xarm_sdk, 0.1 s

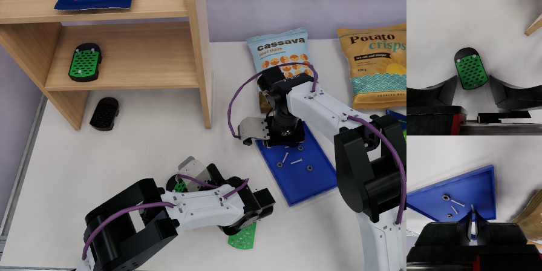R 394 -169 18, -1 0 -100, 99 11 -1, 6. L 247 84 19, 59 58 -56, 69 -72 -1, 82. Camera -14 -12 852, 46 9 -88, 4 -100 -8
right.set_servo_cartesian([393.6, -168.8, 17.7, -179.2, -0.3, 96.3])
right.set_gripper_position(60)
left.set_servo_cartesian([247.5, 84.3, 19.3, -179.2, -56.0, 43.3])
left.set_gripper_position(795)

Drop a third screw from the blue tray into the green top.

right.set_servo_cartesian([400.3, -183.5, 19.2, -179.1, 0.2, 96.3])
right.set_gripper_position(0)
left.set_servo_cartesian([247.5, 84.4, 19.3, -179.1, -56.0, 43.2])
